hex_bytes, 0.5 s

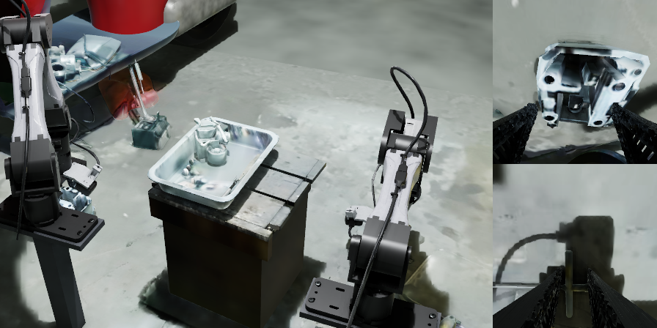R 313 1045 1100, -22 97 8, 37 1 93, 34. L -462 952 1203, -10 99 4, -30 1 -95, 93. Camera 751, 0 58 82, 100 0 0

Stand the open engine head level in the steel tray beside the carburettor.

800800800800800800A32800805805800800800013
